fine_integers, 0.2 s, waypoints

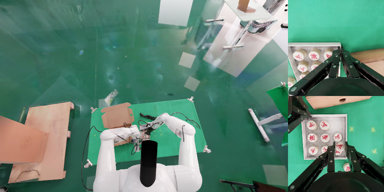R 392 -14 53, 1 36 -93, 100 0 0, 24. L 300 74 18, -3 1 -100, 0 100 1, 2. Camera 55 0 1442, 48 -2 -88, -7 -100 -2
39189,-1394,5288,-20259,-20195,-3814,2396,29957,7432,1845,-24,-31096,-93,173

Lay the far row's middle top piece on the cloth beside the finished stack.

39905,-4576,5140,-20484,-20047,-3728,2014,29957,7433,1863,-28,-31110,-84,4
